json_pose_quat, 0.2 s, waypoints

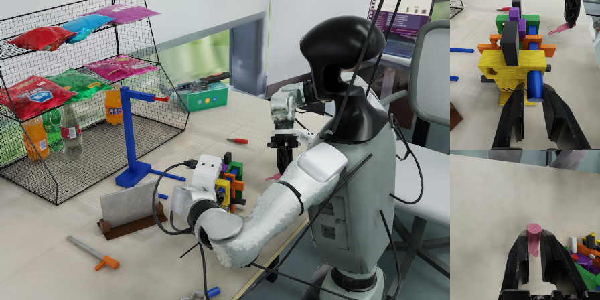R 188 -139 61, -26 37 -89, 6 93 37, 14. L 247 69 88, 16 -85 -50, -98 -20 2, 17. Camera -261 819 710, 48 -73 -49, -84 -55 0
{"right": {"position": [0.188, -0.139, 0.061], "rotation": [0.136, -0.003, -0.973, -0.189], "gripper": 0.014}, "left": {"position": [0.247, 0.069, 0.088], "rotation": [0.321, 0.673, -0.546, 0.381], "gripper": 0.017}}

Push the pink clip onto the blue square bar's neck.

{"right": {"position": [0.198, -0.130, 0.080], "rotation": [0.184, -0.090, -0.951, -0.232], "gripper": 0.000}, "left": {"gripper": 0.000}}
